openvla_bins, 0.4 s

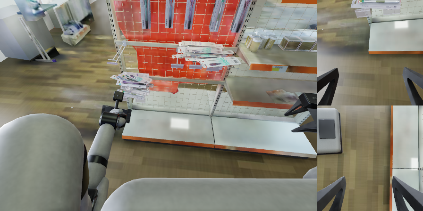R 462 57 543, -50 46 74, 8 -82 56, 62. L -209 37 812, -11 -8 99, 98 17 13, 89. Base. Camera 1305, 0 -69 -72

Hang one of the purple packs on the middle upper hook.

128 128 128 128 128 128 180 128 128 128 128 128 128 253 144 126 131
